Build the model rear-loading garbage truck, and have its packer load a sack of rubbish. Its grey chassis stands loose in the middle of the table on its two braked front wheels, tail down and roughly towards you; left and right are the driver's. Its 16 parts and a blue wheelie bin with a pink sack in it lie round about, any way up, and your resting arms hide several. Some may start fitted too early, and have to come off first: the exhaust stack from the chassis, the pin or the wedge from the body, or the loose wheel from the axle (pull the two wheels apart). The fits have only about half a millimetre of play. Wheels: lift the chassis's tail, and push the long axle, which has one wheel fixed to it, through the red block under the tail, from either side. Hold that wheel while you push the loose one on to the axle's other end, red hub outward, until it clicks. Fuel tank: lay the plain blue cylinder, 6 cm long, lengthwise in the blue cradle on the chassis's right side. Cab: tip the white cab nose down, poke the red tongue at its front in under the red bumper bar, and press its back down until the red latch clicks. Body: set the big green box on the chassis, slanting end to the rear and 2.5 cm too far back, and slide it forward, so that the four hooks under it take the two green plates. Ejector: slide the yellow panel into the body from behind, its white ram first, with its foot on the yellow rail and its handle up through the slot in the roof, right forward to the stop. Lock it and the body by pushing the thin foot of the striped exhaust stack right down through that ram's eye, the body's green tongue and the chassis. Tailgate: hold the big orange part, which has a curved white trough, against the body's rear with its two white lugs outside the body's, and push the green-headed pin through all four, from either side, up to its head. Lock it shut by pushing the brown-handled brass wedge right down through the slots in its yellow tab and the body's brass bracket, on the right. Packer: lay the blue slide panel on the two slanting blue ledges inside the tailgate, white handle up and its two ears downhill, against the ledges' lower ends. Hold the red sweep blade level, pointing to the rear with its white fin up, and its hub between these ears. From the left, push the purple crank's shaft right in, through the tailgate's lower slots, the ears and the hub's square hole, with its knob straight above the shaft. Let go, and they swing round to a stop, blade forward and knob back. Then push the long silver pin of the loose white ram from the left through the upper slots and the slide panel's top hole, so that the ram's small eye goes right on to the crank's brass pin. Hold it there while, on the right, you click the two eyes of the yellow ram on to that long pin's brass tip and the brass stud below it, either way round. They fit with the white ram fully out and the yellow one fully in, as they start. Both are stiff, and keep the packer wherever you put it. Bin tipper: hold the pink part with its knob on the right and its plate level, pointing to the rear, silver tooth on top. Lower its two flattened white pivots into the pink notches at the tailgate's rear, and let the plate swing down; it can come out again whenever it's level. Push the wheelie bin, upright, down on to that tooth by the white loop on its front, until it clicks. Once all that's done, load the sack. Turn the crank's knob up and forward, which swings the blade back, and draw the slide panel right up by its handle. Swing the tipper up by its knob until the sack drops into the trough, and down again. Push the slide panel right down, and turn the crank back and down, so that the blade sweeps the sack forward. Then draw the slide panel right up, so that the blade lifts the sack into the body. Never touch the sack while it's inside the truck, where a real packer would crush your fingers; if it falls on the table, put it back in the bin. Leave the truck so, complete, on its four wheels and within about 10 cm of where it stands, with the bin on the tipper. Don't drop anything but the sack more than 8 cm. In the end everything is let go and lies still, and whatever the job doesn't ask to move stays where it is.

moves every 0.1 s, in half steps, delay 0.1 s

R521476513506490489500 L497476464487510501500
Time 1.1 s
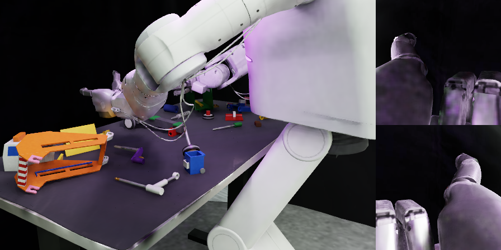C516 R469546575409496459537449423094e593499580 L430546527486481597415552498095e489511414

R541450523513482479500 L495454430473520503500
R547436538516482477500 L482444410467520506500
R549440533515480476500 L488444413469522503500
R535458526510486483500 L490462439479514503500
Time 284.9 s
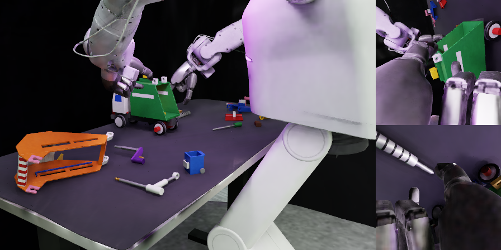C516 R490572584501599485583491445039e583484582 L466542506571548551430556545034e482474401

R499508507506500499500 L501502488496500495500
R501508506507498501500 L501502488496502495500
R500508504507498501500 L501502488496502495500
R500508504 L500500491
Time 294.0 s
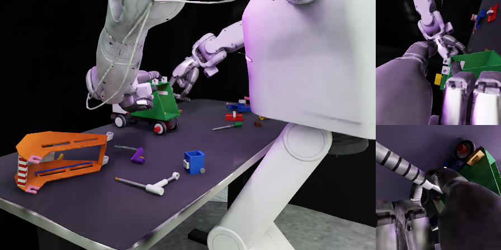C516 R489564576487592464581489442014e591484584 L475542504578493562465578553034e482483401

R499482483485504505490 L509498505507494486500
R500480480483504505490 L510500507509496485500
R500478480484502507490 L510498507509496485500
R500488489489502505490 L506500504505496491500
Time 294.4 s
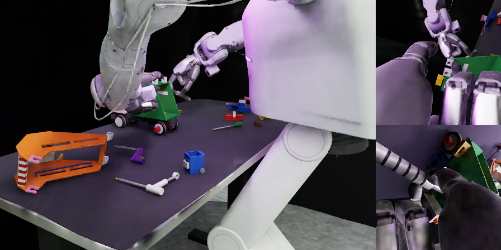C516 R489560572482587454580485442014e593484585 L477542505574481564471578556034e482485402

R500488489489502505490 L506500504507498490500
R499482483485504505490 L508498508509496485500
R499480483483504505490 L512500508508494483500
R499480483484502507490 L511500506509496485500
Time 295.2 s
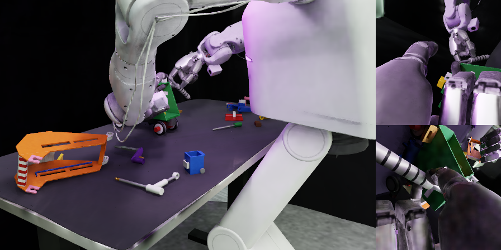C516 R488552565473572436579478443014e598486585 L480541508564459565483575564034e483491404

R499482483483502505490 L510498509508496483500
R500482480482502508490 L510500509509494485500e510530498
R499480478482504508490 L511500506511494484500e511532495
R499482483483504505490 L510502502509496485500
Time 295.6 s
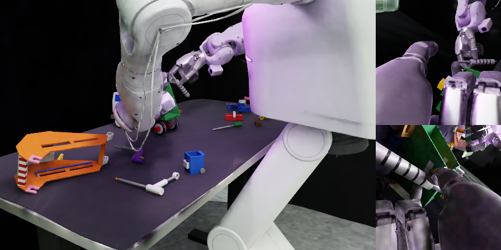C516 R488548560469561428579474444014e600487586 L482541509556448564489572568034e484496405

R499482483483504505490 L510500507509496485500
R500482480481504506490 L510498509508494483500
R500482480481504506490 L510500509510496483500
R499484483485502506490 L510500507509496485500e515532495
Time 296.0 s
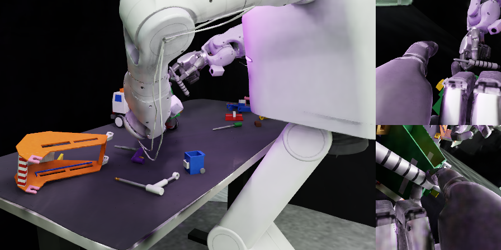C516 R488544556464550421579470446014e602489585 L484540511547437562495568573034e485500406

R499484483484502507490 L510500507507494486500e517534490
R498482481481504506490 L511502504508494483500
R499482478481504506490 L511500506510494483500
R499484483483504505490 L510500507509496485500
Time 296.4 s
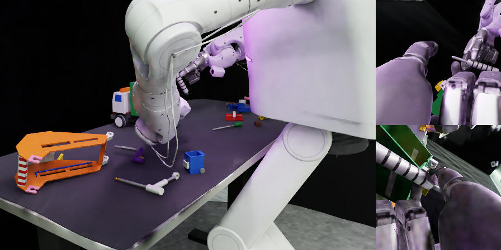C516 R488541552461537416579467448014e603490585 L486540512536428560500564577034e487505406

R499484483483504505490 L504500505504498494500e515522494
R500482480481504506490 Le516520486
R499484478481504506490
R499486483485502506490
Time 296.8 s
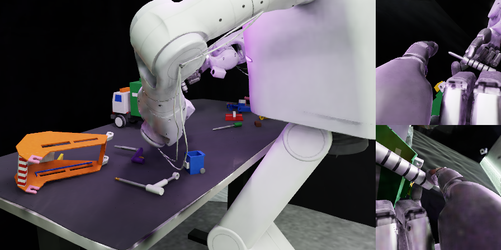C516 R488537548457524413579463451014e604493585 L487540512534426559501562578034e489509405

R499486483484502507490
R499484478481504506490
R500484476481504506490 Le511512491
R499486483485502505490 Le512514488
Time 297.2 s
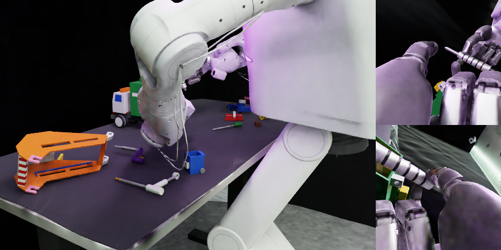C516 R488534544454510412580461454014e604495584 L487540513534426558501562578034e490509405

R499488483483504505490
R499484478479504507490
R498484477479504507490
R499488483485502506490
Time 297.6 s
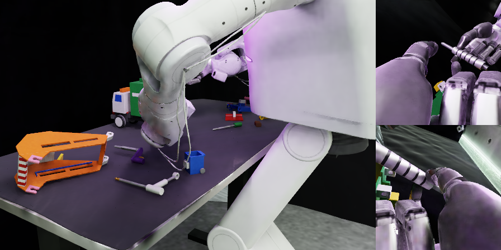C516 R488531540452496412581459458014e604498583 L487540512534426559501562578034e491510404

R499490483485502506490
R498486481483504505490 Le511512491
R500488480483504505490 Le511512491
R499488483485502505490
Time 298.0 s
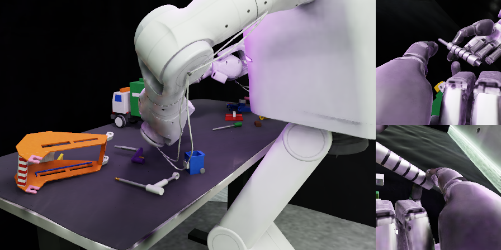C516 R488528536450484415582457461014e604501582 L487540512534426559501563578034e492511403

R500494489490502502490
R500494489491502504490
R499492487489502505490
R499492487488502503490
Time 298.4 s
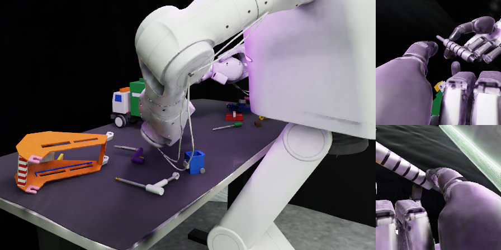C516 R488527533450476417582457463014e604503581 L487540512534426559501563578034e492512403

R500492489488502503490
R500494489489502505490e503524488
R500494489491502504490e505526487 Le508508494
R500498491492502501490 Le508510494
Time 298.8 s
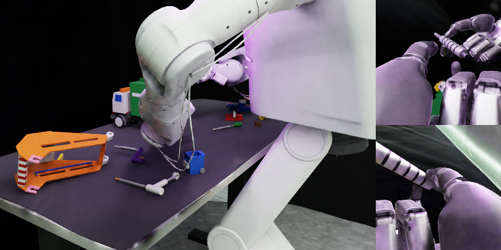C516 R488525531450468420583456466014e603507579 L487540513534426559501562578034e492512403

R499496492495502502490
R499496492495502502490
R499496494492500501490
R499496494492500501490e506522489
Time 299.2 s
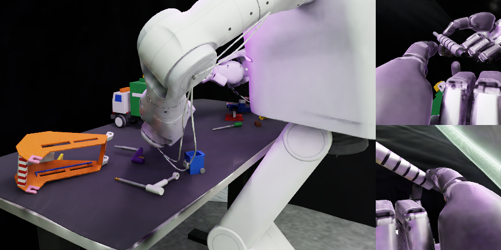C516 R487525529450463422583456467014e604509577 L487540512534426559501562578034e493513402

R499496494495502502490e509524485
R500500491495502502490
R501498493495502502490
R499498494495500502490
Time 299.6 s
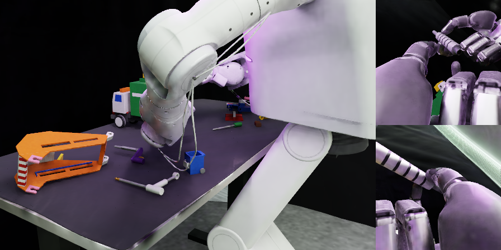C516 R488524528449459424584456468014e604513575 L487540512534426559501563578034e493513402

R499496494495500502490
R499496494492502501490e507522486
R499496494492502501490e510524483
R501500493
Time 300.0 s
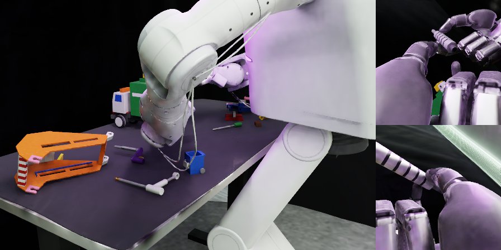C516 R487524527449455426584455469014e605515574 L487540512534426559501563578034e493513402

R500498496
hold
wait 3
L503498501
L503496503
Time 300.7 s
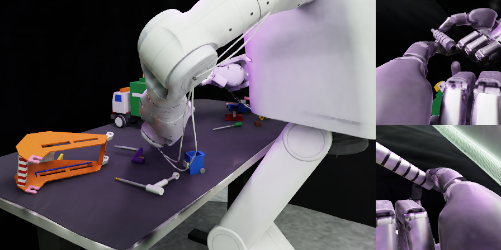C516 R487523526450455427584455470014e605516573 L487540513534426559501563578034e493513402

L504496505503500501500
L502496505
L502498505503500501500
L502496505
